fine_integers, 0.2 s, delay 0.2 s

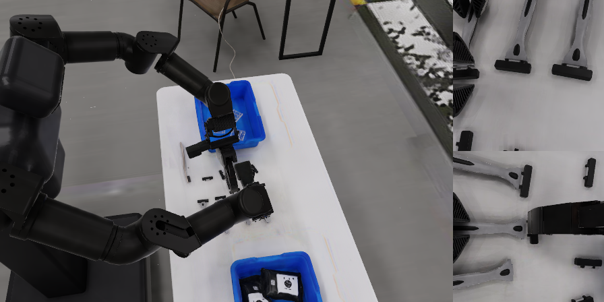R 525 -49 19, -6 37 -93, 98 17 0, 14. L 501 46 19, 10 -46 -88, -14 87 -47, 21. Camera 377 -625 1163, 9 59 -81, 99 -16 0
52472,-4921,1921,-18170,-21674,-3578,1374,50129,4647,1919,-2447,29771,-7416,2104

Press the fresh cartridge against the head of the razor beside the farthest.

52468,-4922,1924,-18173,-21674,-3584,0,50582,3657,1777,-2270,29778,-7255,2130
